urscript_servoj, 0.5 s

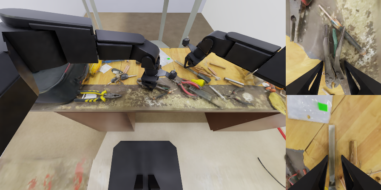R joints -64 42 74 -75 -70 8 68, 652 -240 20, 20 16 -97, 65 -76 1, 34. L joints 78 -13 -101 82 68 -38 -62, 514 -28 17, -5 -14 -99, -94 35 0, 56. Torso joints 60. Base. Camera 220 25 418, 50 -1 -87, 0 -100 0
servoj([-1.1161, 0.7275, 1.2945, -1.3152, -1.2299, 0.1445, 1.1890]) # right
rq_move(168) # right
servoj([1.3655, -0.2351, -1.7565, 1.4282, 1.1919, -0.6619, -1.0903]) # left
rq_move(112) # left
set_torso([0.060])
set_base([0.000, 0.000, 0.0000])

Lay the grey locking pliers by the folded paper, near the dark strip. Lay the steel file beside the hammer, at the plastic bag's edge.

servoj([-1.1135, 0.7211, 1.2945, -1.3107, -1.2299, 0.1445, 1.1890]) # right
rq_move(169) # right
rq_move(109) # left
